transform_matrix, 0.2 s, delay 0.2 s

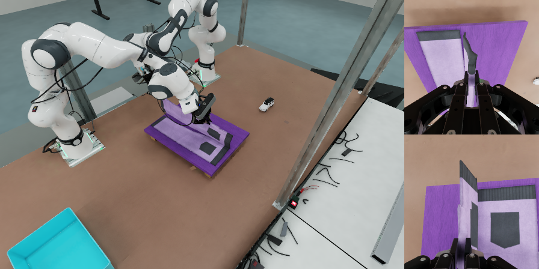R 531 -33 257, 25 40 -88, 10 -91 -39, 12. L 206 -49 239, 26 23 -94, -10 97 21, 12. Camera 1064 -630 1018, -47 49 -73, 72 69 0
right matrix: 0.963 0.102 0.250 0.531 -0.009 -0.915 0.404 -0.033 0.270 -0.392 -0.880 0.257; gripper: 0.012
left matrix: -0.961 -0.096 0.260 0.206 -0.035 0.972 0.232 -0.049 -0.275 0.214 -0.937 0.239; gripper: 0.012

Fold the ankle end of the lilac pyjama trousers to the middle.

right matrix: 0.964 0.095 0.248 0.533 -0.025 -0.898 0.439 -0.099 0.264 -0.430 -0.863 0.229; gripper: 0.000
left matrix: -0.958 -0.106 0.268 0.227 -0.027 0.959 0.282 -0.085 -0.287 0.263 -0.921 0.211; gripper: 0.000
